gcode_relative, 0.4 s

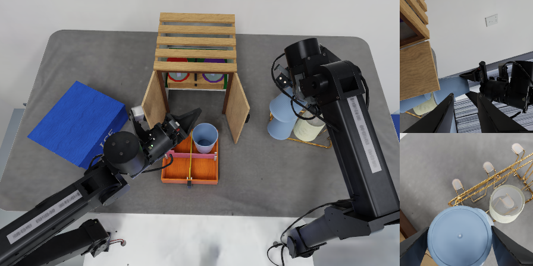R 371 -262 294, 48 -29 -83, -67 -73 -14, 61. L 268 14 351, 70 -72 -6, -18 -26 95, 24. Camera 1 1 855, 40 0 -92, 2 -100 1

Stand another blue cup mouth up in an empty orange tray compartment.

T1 G91 G1 X-17.1 Y24.0 Z40.9 A15.6 B-2.9 C0.4 S34.8
T2 G91 G1 X10.0 Y-3.0 Z22.2 A-7.6 B-0.9 C0.0 S24.2
